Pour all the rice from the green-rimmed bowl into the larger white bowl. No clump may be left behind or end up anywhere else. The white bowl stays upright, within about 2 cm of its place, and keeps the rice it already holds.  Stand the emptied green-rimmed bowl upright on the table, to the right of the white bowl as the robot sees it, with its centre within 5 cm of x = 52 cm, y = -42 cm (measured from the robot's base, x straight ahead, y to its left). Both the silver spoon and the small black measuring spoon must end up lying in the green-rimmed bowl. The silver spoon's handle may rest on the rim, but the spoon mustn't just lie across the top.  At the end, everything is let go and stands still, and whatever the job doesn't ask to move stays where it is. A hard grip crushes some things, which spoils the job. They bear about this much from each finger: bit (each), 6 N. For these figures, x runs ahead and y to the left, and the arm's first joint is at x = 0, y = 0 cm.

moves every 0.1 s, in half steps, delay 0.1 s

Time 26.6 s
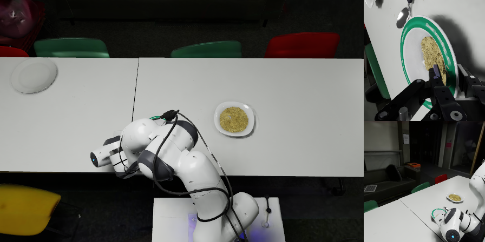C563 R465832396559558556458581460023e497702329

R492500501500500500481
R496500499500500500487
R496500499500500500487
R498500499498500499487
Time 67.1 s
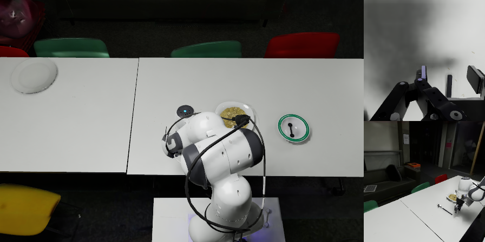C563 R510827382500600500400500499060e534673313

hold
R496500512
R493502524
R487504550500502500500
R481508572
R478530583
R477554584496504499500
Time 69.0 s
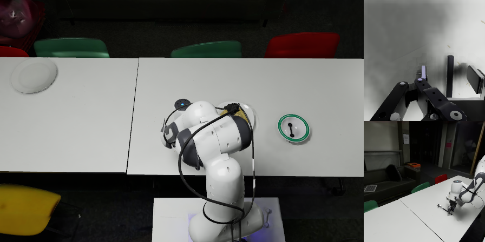C563 R507838397500600500400500499058e530684329

R493516510500502500460
R494512508500502500460
R497506505500502500461
R498502503500500500470
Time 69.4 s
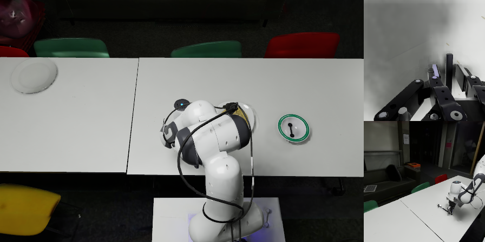C563 R506840398500600500400500500030e529685331

R500498500500500500479
R502498497500500500488
R502498497500500500491
R502498497500500500491
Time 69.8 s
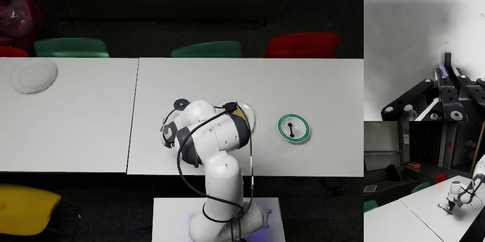C563 R506840398500600500400500500009e529685331

R502498497500500500491
R502498497
R502498497
R502498497
R502498497
R502484497
R502470497
R502446497
R502424494
R503420490
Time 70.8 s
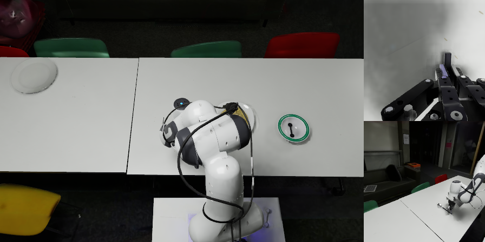C563 R506837399500600501400500501009e529684330

R502426487
R503448485
R502468484
R502484484
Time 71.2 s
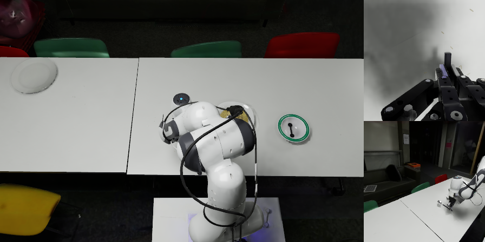C563 R506829400500600502400500501009e531680324

R500490486
R499492487
R498490489
R497490493
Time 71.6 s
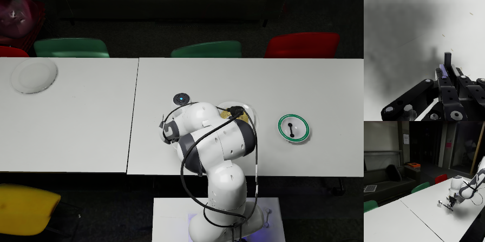C563 R506828399501600501400501500009e531679323

R498492496
R498496499
hold
hold
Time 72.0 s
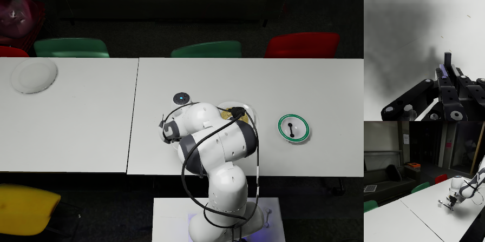C563 R506827398500600500400500501009e532678322

hold
hold
hold
R514496500
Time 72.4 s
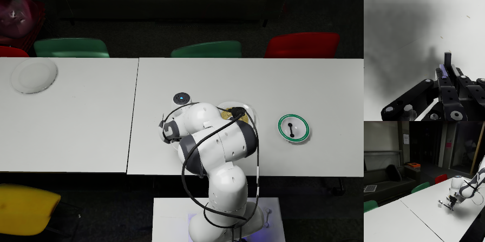C563 R506827398500600500400500501009e532678322

R528490498
R561474494
R585460492
R618444486
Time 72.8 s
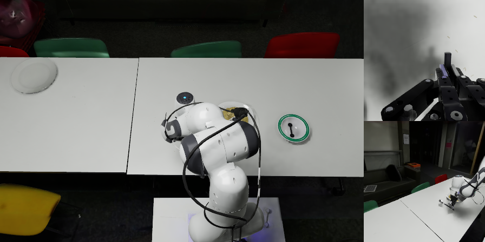C563 R509826398500600500400500500009e533678322

R640434482
R657436477498500499491
R665440472496500499491
R666456474493500500491
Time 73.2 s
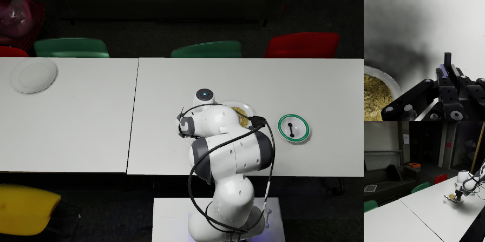C563 R529819397500600499400500501009e540673314

R666468474490500500491
R667480476488500499491
R666488481487500501491
R667488486487498501491
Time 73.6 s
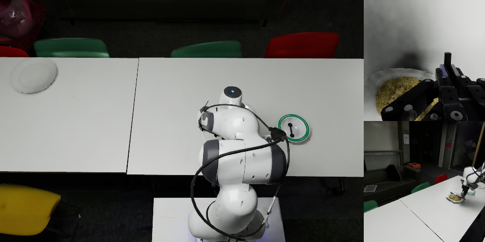C563 R558813391500600493400500501009e547670308

R669488493486498500491
R673492498487498498491
R679498500485498497491
R684502501483498496491
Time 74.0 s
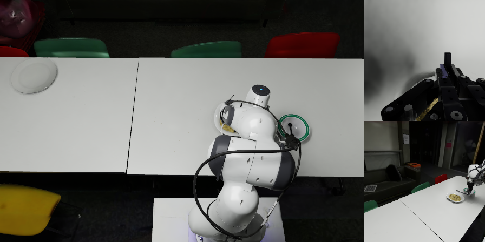C563 R583810387497599487400498502009e552671309

R688504499482498494491
R691504501482496494491
R694504501480496493491
R695504499480496493491
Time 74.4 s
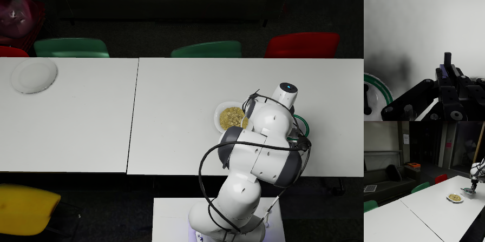C563 R608808384496598481400497502009e559675314

R696504500480496493491
R689514500479496492491
R681524501479496492491
R644548505479496492491
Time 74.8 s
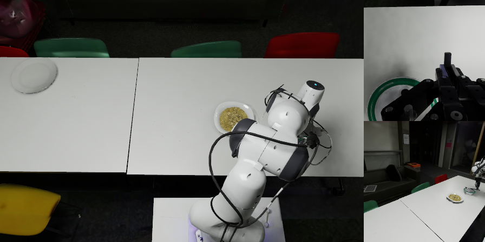C563 R634807381496597475400496502009e567681322

R613570507479496492491
R576576510481496492491
R552570513481496492491
R540554513486496492491
